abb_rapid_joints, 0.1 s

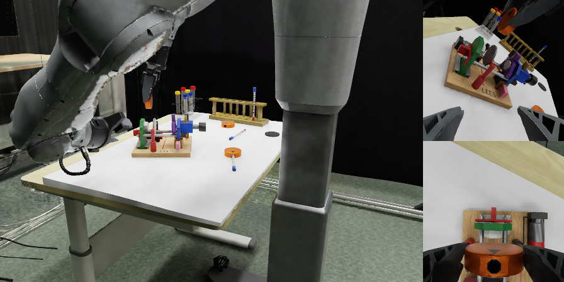R joints 1 -52 -27 -90 123 42 -29, 479 -128 171, 23 13 -96, 45 -89 -1, 52. L joints 44 -52 -7 -51 -73 4 -62, 428 66 116, 8 -95 -30, -77 -25 59, 49. Camera -139 736 389, 41 -85 -32, -90 -43 0
T_ROB_R: MoveAbsJ [0.7,-51.5,-26.6,-90.4,122.6,41.6,-29.0], vmax, fine, tool0;
T_ROB_R: g_MoveTo 51.8;
T_ROB_L: MoveAbsJ [43.9,-52.5,-7.4,-51.1,-72.7,3.7,-62.2], vmax, fine, tool0;
T_ROB_L: g_MoveTo 49.1;

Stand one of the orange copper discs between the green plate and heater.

T_ROB_R: MoveAbsJ [1.1,-52.1,-28.3,-90.2,122.7,40.4,-28.0], vmax, fine, tool0;
T_ROB_R: g_MoveTo 10.5;
T_ROB_L: g_MoveTo 50.3;
